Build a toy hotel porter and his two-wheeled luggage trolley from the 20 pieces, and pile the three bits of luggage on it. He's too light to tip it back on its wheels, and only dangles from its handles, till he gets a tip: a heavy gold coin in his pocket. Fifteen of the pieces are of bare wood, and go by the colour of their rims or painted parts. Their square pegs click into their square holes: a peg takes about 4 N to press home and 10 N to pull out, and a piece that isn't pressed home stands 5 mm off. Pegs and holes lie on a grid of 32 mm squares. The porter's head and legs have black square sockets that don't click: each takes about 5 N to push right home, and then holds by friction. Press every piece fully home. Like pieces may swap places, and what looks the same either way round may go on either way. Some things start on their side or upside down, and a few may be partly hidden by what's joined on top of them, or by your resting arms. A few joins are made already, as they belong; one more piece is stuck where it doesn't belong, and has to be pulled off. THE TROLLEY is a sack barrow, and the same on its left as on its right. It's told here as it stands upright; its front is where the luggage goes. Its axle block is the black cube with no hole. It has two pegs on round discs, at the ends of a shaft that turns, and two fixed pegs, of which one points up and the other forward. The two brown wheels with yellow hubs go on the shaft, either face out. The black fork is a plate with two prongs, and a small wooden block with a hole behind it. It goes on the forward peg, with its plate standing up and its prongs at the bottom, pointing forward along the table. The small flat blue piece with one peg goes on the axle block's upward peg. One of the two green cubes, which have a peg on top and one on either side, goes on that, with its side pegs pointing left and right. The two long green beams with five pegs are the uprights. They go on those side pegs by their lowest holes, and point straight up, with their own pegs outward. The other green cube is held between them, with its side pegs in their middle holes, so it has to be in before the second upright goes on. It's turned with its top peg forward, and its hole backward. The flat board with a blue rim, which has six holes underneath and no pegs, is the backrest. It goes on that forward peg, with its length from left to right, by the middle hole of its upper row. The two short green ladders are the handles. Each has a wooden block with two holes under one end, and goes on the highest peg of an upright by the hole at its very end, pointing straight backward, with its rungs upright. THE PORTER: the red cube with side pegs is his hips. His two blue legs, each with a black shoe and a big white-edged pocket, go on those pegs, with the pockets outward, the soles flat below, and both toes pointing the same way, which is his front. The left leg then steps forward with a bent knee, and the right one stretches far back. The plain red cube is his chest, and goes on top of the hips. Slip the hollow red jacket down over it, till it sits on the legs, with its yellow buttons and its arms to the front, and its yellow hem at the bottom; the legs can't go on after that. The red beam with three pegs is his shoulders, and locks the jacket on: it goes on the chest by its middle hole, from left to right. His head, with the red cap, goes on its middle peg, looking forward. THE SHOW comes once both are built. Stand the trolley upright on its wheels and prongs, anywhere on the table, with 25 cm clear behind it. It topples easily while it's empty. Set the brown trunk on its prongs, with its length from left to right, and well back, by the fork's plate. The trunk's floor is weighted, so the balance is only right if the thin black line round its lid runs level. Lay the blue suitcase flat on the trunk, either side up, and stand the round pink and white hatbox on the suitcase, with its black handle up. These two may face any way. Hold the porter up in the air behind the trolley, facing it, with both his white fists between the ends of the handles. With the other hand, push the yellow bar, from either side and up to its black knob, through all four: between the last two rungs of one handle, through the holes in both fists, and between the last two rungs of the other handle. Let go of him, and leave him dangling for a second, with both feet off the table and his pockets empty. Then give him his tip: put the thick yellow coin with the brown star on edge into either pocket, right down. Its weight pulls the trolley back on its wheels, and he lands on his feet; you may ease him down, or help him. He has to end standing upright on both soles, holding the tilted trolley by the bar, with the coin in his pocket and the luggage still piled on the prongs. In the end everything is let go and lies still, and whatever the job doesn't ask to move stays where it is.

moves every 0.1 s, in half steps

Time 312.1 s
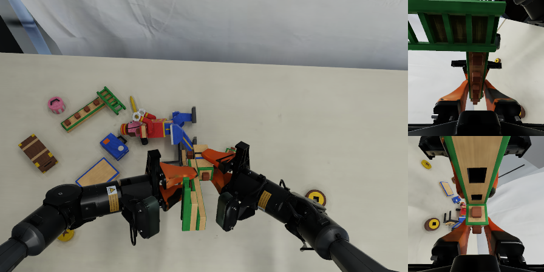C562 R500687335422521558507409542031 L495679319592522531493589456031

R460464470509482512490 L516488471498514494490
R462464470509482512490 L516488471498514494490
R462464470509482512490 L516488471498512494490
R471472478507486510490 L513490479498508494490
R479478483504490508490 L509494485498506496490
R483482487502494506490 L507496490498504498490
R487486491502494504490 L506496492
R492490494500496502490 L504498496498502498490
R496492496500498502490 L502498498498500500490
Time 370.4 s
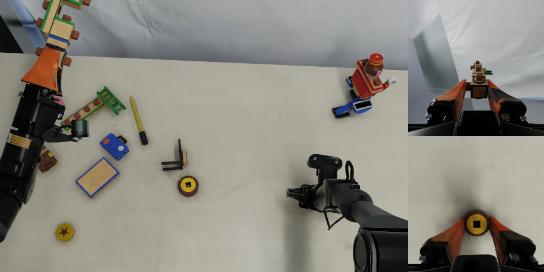C562 R569742330506596526599497488051 L438634361529460587477586546042

R487450513508504504490 L554560505478518493490
R475452525514508505490 L558580507472518492490
R466456538518512507490 L557588511468518492490
R456460544523514511490 L559594509466516494490
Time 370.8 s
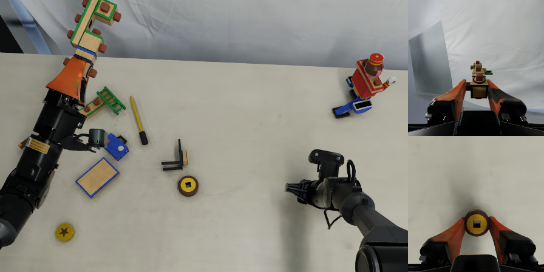C562 R567736332505595531599500483051 L448642360536468588485591539042

R451460551529514512490 L556594505466516494490
R449460555531512514490 L558594501466516494490
R462470540523508511490 L538572502476510495490
R460472536523508513490 L538572498474510497490
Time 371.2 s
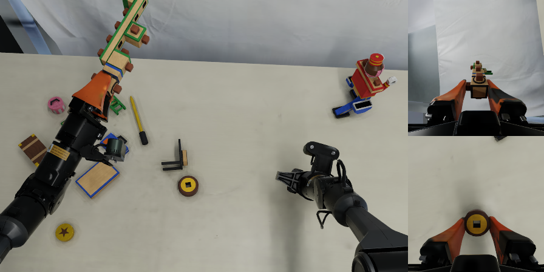C562 R560732338502590543597508478051 L457652359543479588491596528042

R454468535523510517490 L544576494472512498490
R444464539527512521490 L553586489468514496490
R459472528519508515490 L538572494474510497490
R457472524519508517490 L538574490474508499490
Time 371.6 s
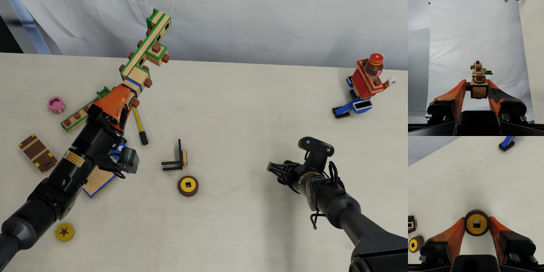C562 R554729343497585553595519474051 L464660356549488586494598517042

R451470523519508519490 L541578484472510500490
R441462527523510523490 L551588477470512500490
R455470522519506517490 L535574486474510499490
R449464521519506521490 L533576482474508501490
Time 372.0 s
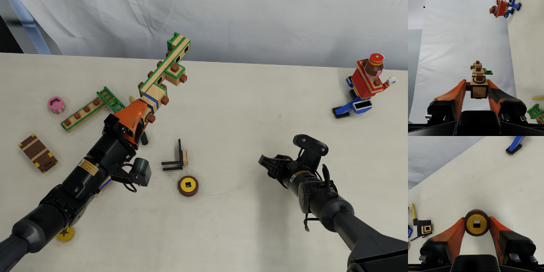C562 R547725346492579561591531472051 L471669353554497584496600507042

R439458521521508527490 L537578476472510501490
R441458519521506525490 L535572476476510501490
R435454520522504531490 L531562478480506503490
R429448516524502533490 L529548478484504503490
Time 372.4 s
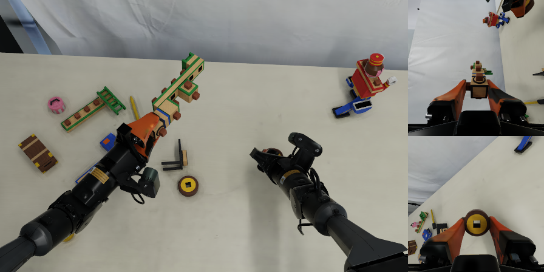C562 R539720349485570569584546471051 L477676349558504581497600498042

R437454511520502529490 L523538483488502503490
R434450510520500529490 L512532491490500503490
R430446506520502535490 L502528498492500504490
R440454505516502531490 L498528500492498504490
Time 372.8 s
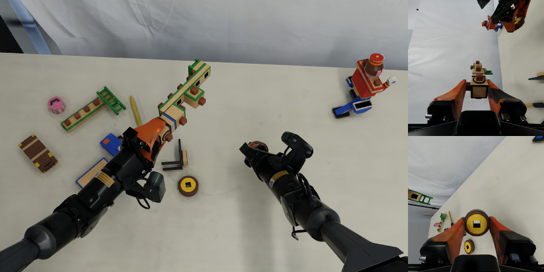C562 R529714350476560576575562475051 L479677347559505581497600496042

R436448501516500533490 L498526500492500504490
R432444498516498537490 L498526500494500504490
R444450497514498531490 L498524500494500504490
R437446491514496535490 L500520500
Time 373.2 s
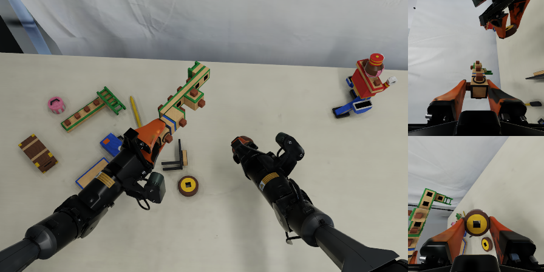C562 R520707351467550580562575479051 L479678347559507581496600494042

R431442488514494537490 L500514500
R441452489512494531490 L500508500
R439446485512494533490
R435440479510492540490
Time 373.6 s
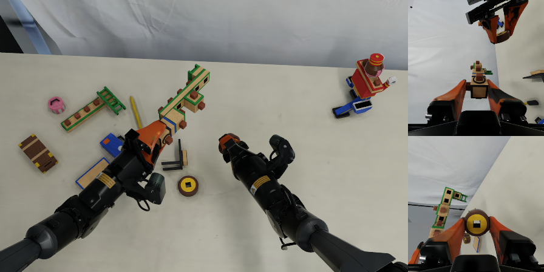C562 R511701349458539582548586484051 L479680347559509580495600493042

R449450483508494532490
R445444477508492536490
R440440471508490540490
R451450477506492532490
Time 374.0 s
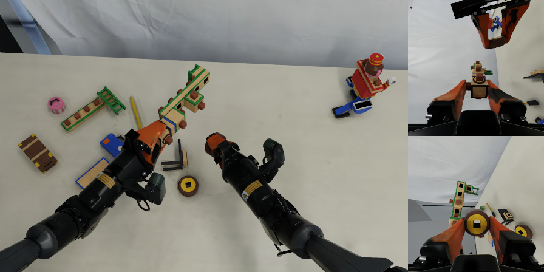C562 R503693346449528582531594488051 L479680347559509580495600493042

R448446471506488536490
R448444469506488536490
R456450472506490532490
R455454474505490528490
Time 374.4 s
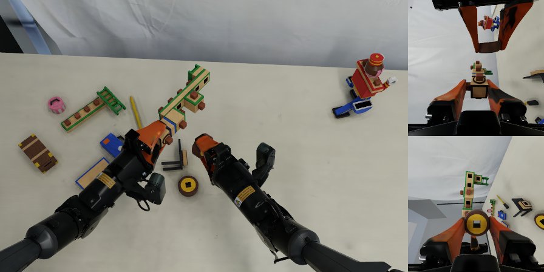C562 R497687342442517580515598490051 L479680347559509580495600493042

R457460478503490524490
R459464480501492522490
R463466484503492520490
R474470491503496514490
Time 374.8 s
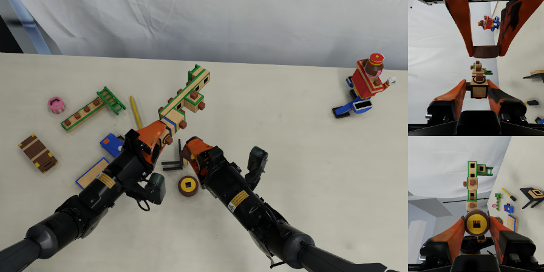C562 R492684339438512578507599490051 L479680347559509580495600493042

R476474499505496510490
R474480503502498506490
R470482506502498506490
R468484506502498506490
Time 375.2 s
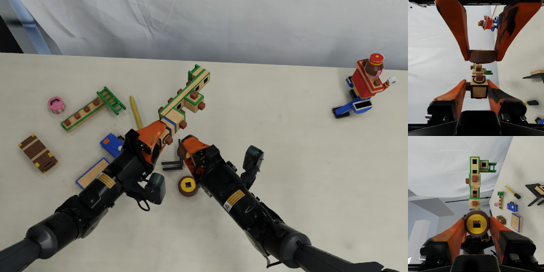C562 R489682339438510577504599491051 L479680347559509580495600493042

R470488506
R472488505
R478488503
R482490501
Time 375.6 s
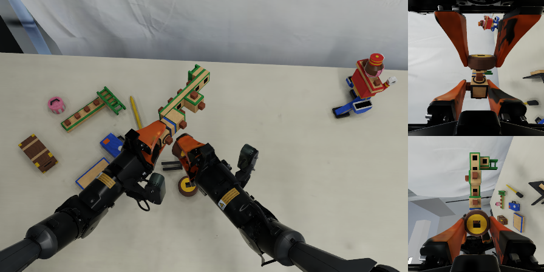C562 R487682340437509577503600491051 L479680347559509580495600493042

R486490501
R486492501
R486490501
R486490501
